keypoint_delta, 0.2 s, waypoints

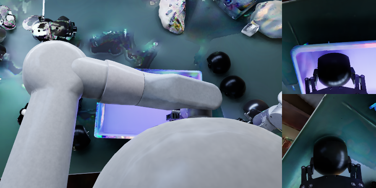R 337 860 99, -13 99 -12, -69 0 72, 68. L 142 851 149, 0 100 0, -100 0 4, 70. Camera 899, 0 96 27, 100 0 0

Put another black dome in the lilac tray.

R499500498472500530529500471 L499481502496499500505499500
